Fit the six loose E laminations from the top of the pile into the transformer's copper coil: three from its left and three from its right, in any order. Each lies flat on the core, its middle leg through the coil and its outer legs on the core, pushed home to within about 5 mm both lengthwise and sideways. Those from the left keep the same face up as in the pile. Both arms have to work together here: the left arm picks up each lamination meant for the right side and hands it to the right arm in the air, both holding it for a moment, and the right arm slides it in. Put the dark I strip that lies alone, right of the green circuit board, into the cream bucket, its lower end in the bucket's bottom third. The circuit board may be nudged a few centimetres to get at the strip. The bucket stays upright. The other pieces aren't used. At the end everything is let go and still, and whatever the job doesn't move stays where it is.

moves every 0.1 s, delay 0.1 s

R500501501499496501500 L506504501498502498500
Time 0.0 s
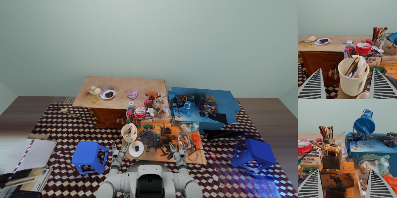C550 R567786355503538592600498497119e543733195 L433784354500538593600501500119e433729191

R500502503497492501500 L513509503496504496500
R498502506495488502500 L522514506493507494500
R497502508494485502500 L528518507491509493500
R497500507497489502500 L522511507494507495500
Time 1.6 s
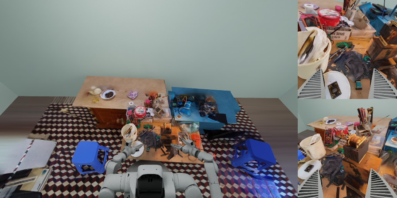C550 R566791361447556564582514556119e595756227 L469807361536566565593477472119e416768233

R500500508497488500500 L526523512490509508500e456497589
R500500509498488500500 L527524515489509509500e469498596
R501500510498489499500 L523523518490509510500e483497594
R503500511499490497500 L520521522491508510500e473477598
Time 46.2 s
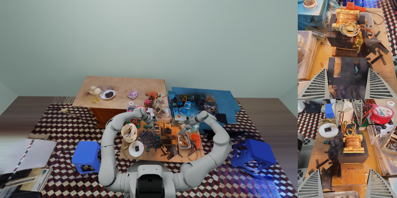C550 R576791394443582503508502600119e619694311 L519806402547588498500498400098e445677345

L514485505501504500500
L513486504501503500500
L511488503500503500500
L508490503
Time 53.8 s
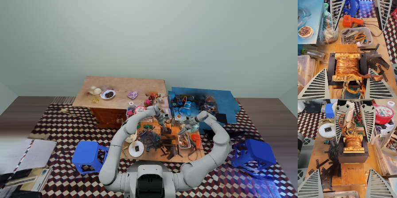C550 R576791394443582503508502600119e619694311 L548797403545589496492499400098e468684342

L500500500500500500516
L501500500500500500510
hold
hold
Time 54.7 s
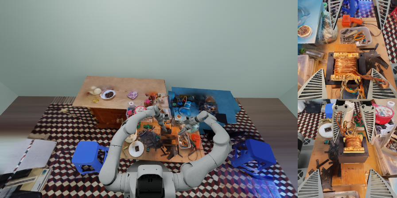C550 R576791394443582503508502600119e619694311 L548797402545589495492498400113e467684342

L467491505
L477493506
L477497505
L469502502e467492505
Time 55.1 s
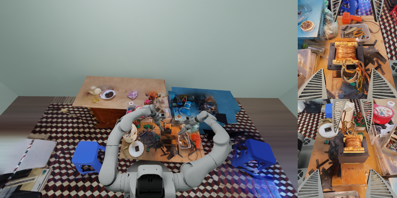C550 R576791394443582503508502600119e619694311 L539795403545589495492498400113e459679344

L465502503e464493504
L466509502500497500500
L466515501501496501500
L472512502501497501500
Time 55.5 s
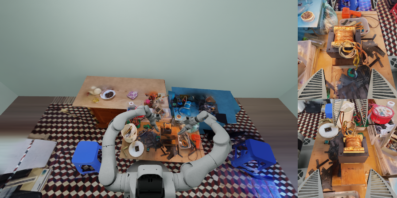C550 R576791394443582503508502600119e619694311 L525798402545589496494499400113e446677345

L479517501500495501500
L481526502501493501500
L482529498500493502500
L484530496499493502500
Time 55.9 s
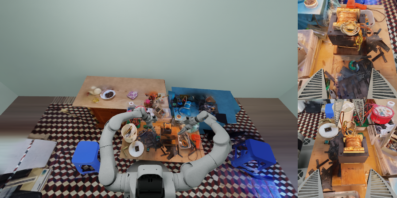C550 R576791394443582503508502600119e619694311 L517806403544590500501500400113e440679346

L485534497499492502500e488519504
L485535496499492502500e488521504
L484537495499491503500
L485536496499491503500
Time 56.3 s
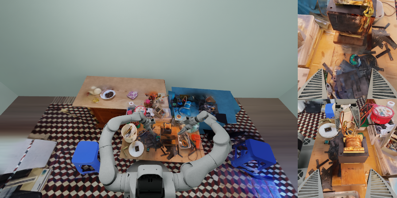C550 R576791394443582503508502600119e619694311 L512819403541591505512500401113e436685347

L486535495499492502500
L485535496499492502500
L485534495499492502500
L486529497499493502500e494521501
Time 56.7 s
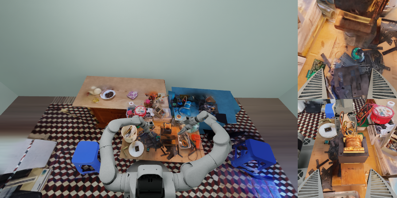C550 R576791394443582503508502600119e619694311 L507832402538592509523500403113e435692348

L488523497499495502500
L489520498499496502500
L492516499500496502500
L494513499500496501500
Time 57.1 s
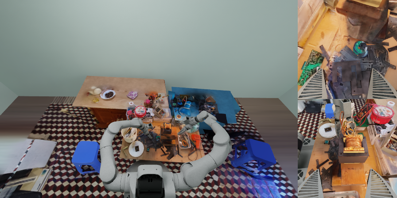C550 R576791394443582503508502600119e619694311 L504839401536593510528500404113e434698348

L496510498
L496508499500498501500
L496506501
L496506500
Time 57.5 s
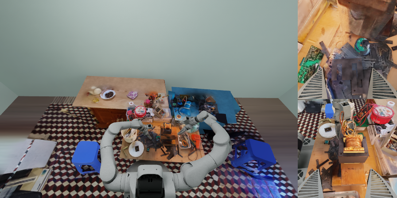C550 R576791394443582503508502600119e619694311 L502843400534593512532500405113e434700348

L496506500499498500500
L497506500
L498506500500498500500
L499503499
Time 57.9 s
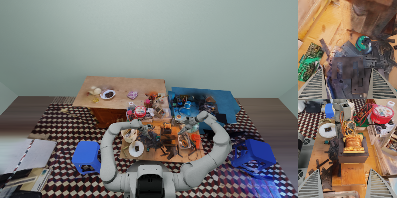C550 R576791394443582503508502600119e619694311 L501845401534593512533500406113e434701348

hold
hold
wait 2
L500509501498499499500
L500516500497499498500
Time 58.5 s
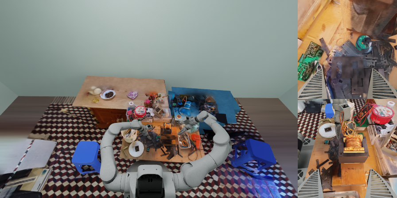C550 R576791394443582503508502600119e619694311 L501846400534593512534500406113e434702348

L500514499498499498500
L499512498
L499511499499500499500
L499511499
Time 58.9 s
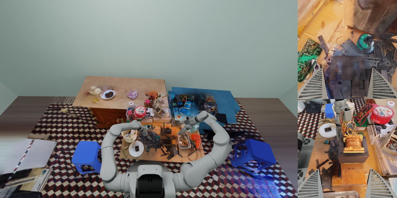C550 R576791394443582503508502600119e619694311 L501851401536593511536497407113e435706348

L499510499
L500508498
L499507498
L499506499
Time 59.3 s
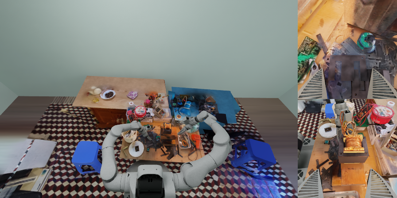C550 R576791394443582503508502600119e619694311 L501854401537592510536496407113e436710348

L499506499
L499506499
L499506499
L499504499
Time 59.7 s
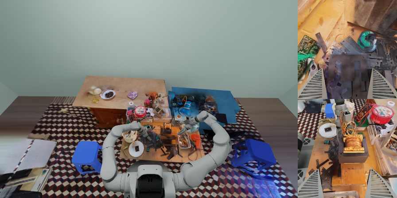C550 R576791394443582503508502600119e619694311 L501856401537592510536496407113e437711348

L499502498
L499502499
L499502499
L499501499
hold
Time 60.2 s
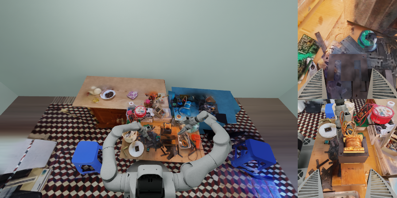C550 R576791394443582503508502600119e619694311 L501857401537592510536496407113e437711348

hold
L500500500499500500495
L500500500499500500495
L499501501500500500494
L499501499500500500494
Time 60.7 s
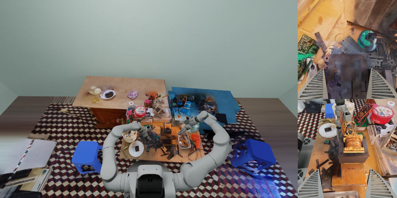C550 R576791394443582503508502600119e619694311 L501857401537593509536495407108e438712348

L499500500500500500494
L499500501500500500494
L500500501500500500494
L500500500500500500494
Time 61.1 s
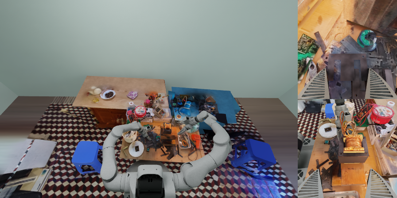C550 R576791394443582503508502600119e619694311 L501857400537593509536495407099e438712348

L501500499500500500495
L501500499500500500495
L500500500500500500507
hold
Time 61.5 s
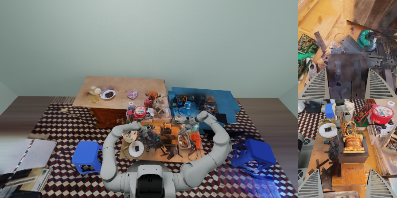C550 R576791394443582503508502600119e619694311 L501857400537593509536495407098e438712348

hold
hold
R498501492500498500500 L500492500
R496501484500496500500 L500484500
R494500474501494501500 L500475499
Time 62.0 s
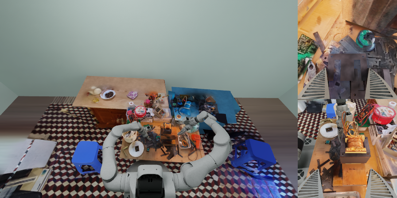C550 R575791393443582502507502600119e619694310 L501856399537593509535495407098e437711348

R491499469501492501500 L501469497501501500500
R491498473501493501500 L501471497
R490498477501494500500e507506482 L502472491501502499500
R490500476501494500500e506507482 L504472482501504499500
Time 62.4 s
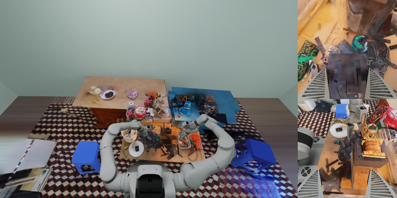C550 R572792379443582496496502600119e622693303 L502846396537593509534495406098e432702348

R488500475500495501500 L504471478501505500500
R494499485500497500500 L501482488e484489497
R490499490501498500500 L501482488501503500500e483491496
R486502486500497500500 L501480478501504500500
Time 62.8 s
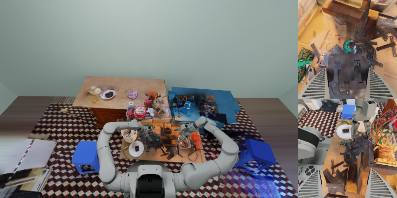C550 R568792371443582493489501599119e624695298 L504836389538592508528496404098e426695347

R482502485 L504474476502505499500
R489502491500498500500 L503480487501503499500
R485501496 L502481486501503500500
R478503496 L503477479501504500500
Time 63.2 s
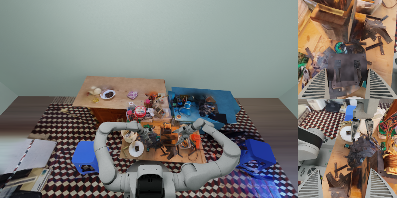C550 R562793366442581491486502599119e625695295 L505829381539592507522498403098e420690345

R475504494501500499500e501504496 L504473476501505500500
R485503495e501505495 L502481487501503500500
R481501500 L504480487502503499500e489492494
R474503502501502500500 L505475480502504499500e486490493
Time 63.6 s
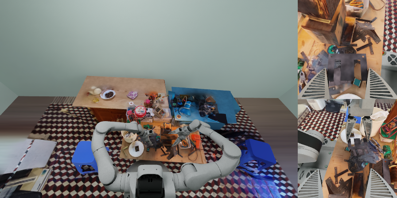C550 R554794364443582491486501599119e625696294 L507822373540592505517498401098e417684343

R469505498 L504473477501505500500
R481503498 L502482487
R479504498500501500500e498502506 L505481493501502500500
R469505499500502500500e497502510 L508476491501502500500
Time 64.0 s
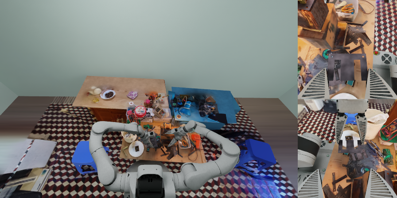C550 R545795364443582493487500599119e624694297 L509814365541591504511500401098e414680341

R470506496 L508476492
R475508495499501499500 L508479497
R477507497 L509482500e501494499
R479506497 L508484501e501497499
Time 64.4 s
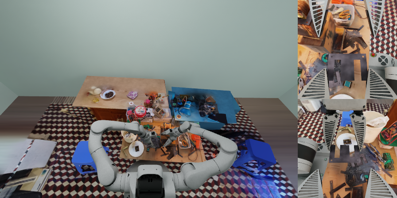C550 R534797364443582495490499599119e623694301 L512805362541591504510500400098e414675339

R489504498 L502494499
R492504497
R489504499
R489504498500501500500
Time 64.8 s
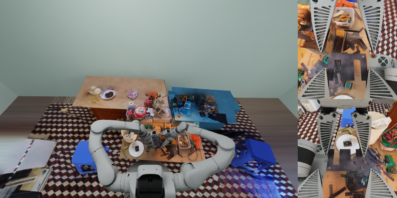C550 R527799364443582495490499599119e621693305 L514801362541591504510501400098e414674339

R491504498
R495502499
R496502500
R495502500
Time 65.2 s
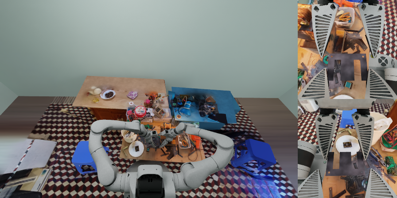C550 R525800363443582495491499600119e621693307 L514801362541591504510501400098e414674339

R494502499
R494502499
R495502500
R496502500
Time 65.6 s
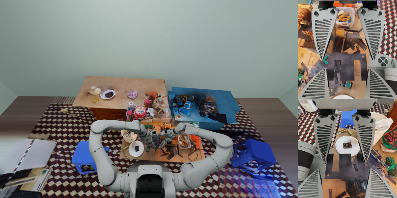C550 R523801363443582495491499600119e620692308 L514801362541591504510501400098e414674339

R497501500
hold
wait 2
R499500500499500500495
R500500500499500500495
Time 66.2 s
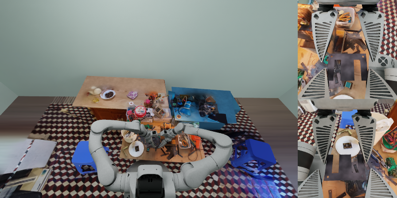C550 R522801363443582495491499600119e620692309 L514801362541591504510501400098e414674339

R501500500500500500494
R500500500500500500494
R500500500500500500494
R500500500500500500494
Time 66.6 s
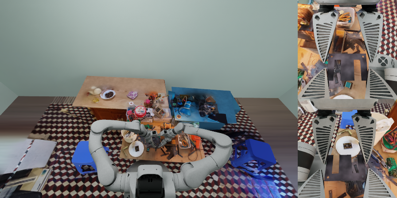C550 R522801363443582495491500600108e620692309 L514801362541591504510501400098e414674339

R500500500500500500494
R500500500500500500494
R500500500500500500494
R500500500500500500494
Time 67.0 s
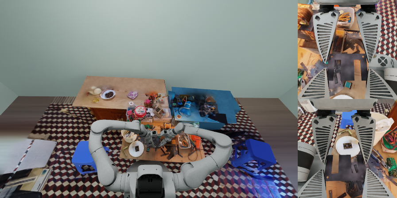C550 R522801363443582495491500600100e620692309 L514801362541591504510500400098e414674339

R500500500500500500495
R500500500500500500495
R500500500500500500507
hold
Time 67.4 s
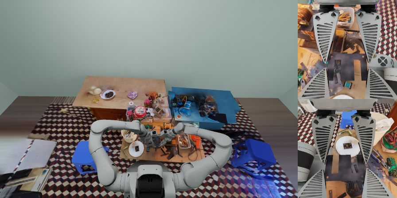C550 R522801363443582495491500600100e620692309 L514801362541591504510500400098e414674339

hold
hold
L500500500500501500515
L500500500500501500515
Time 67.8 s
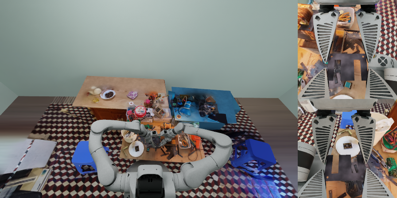C550 R522801363443582495491500600100e620692309 L514801362541591504509500400101e414674339

L500500499500500500510
hold
hold
hold
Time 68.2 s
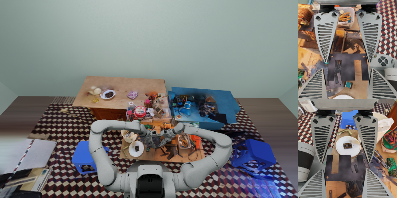C550 R522801363443582495491500600100e620692309 L514801362541591504509501400113e414674339

hold
R510499500 L496498499
R519497500500499500500 L492495499
R529495501500498500500 L487492501
R534493502500497500500 L483492502
R534493503 L483492502
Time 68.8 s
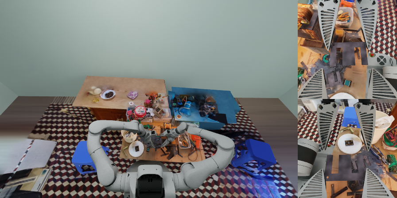C550 R530800362443582492488501599100e622693304 L511799361541591504509500400113e411673337

R534493503501498501500 L486500505501498500500
R535493502500498501500 L488508508
R534494502500498500500 L491512508501498499500
R534495503 L494519508500496498500e491519502
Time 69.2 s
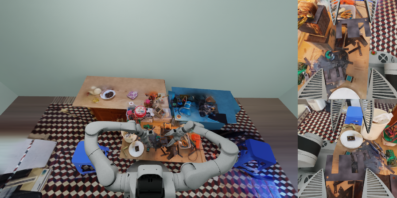C550 R544797363443582490485501599100e624696298 L506800363541591505511501401113e407674335

R536495503500498500500 L496525511500495498500
R534495503 L496527511500496499500
R533497508 L496528511500496499500
R533497513500501500500 L497530512500496499500
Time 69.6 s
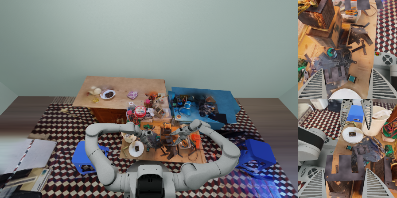C550 R558795364444582489483502599100e625698296 L504809367542590508516501401113e405681336

R528498512 L497527510500496499500
R525499515500503500500 L497526510500496499500e497525502
R525500520500505500500 L496528512500496498500e497527502
R524500521500505500500 L493530508499496499500
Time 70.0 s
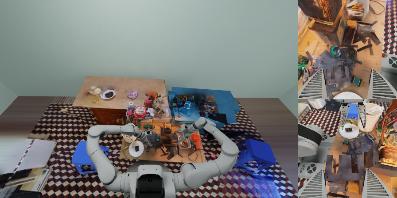C550 R570794371443582491487501599100e624698298 L503819372543589511521502402113e405689338

R521502523499506500500 L496529509499496499500
R518502527499506500500e492497522 L497530511500496499500
R515504523499505499500e492497520 L496527509500496499500
R507505524499505499500 L497527509500496499500e500524500
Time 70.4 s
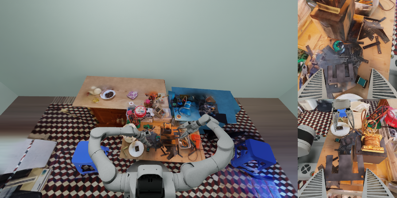C550 R577793381442581496495501600100e622698304 L501829376544589512526501403113e406696339

R499505526499505500500 L497526510501497499500e500524500
R498505524499504499500 L496526505500497499500
R499505516499503499500 L497518504
R497504513500503500500 L498514504500498500500
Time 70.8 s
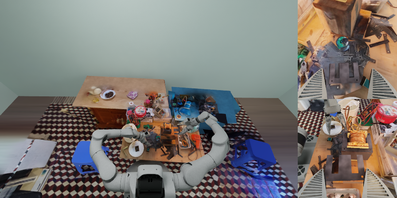C550 R579794392443582500502501600100e618698312 L500839380545588515531501405113e406705339

R496503512 L499511504
R496502511500502500500 L499509503500499499500
R497502508499502500500 L499507503
R498501507 L499507502
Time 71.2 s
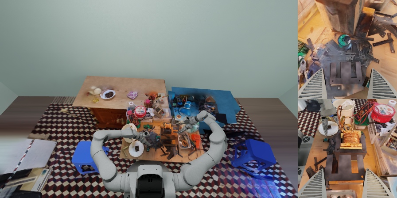C550 R577795397443582502505501600100e616699315 L500843381545588516533501405113e407708339

R498501505500501500500 L499506502500499500500
R498502504e498496503 L499505501
R498501505500502500500 L499504502
R498499506 L499504502
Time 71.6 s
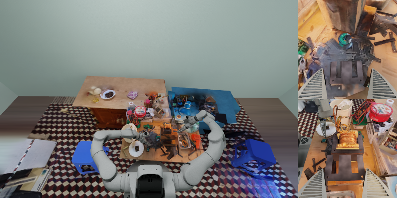C550 R577796399443582503507502600100e615699317 L499845382545588516533500406113e407709339

R498499505 L499505501
R499501503 L500504500
L500502500
hold
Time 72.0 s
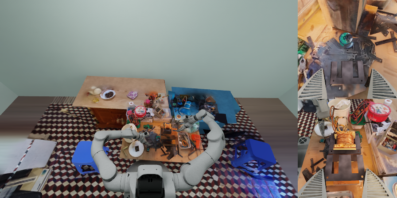C550 R577796401443582504508501600100e615699318 L499846382545588517534500406113e408710339

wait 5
L500509500500499500500
L500516499
L499513499
L500511500499500501500
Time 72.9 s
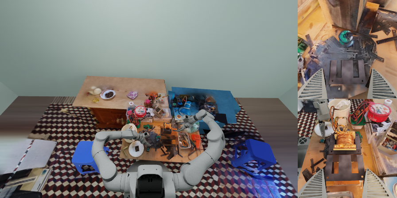C550 R576796401443582504508501600100e615699318 L499850382545588517534500406113e409712340

L500510501
L501509499
L500508499
L500507499
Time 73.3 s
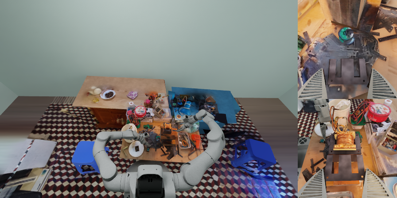C550 R576796401443582504508501600100e615699318 L499853382545588516534500406113e411714340

L500506500
L500504500
L500504499
L500505499
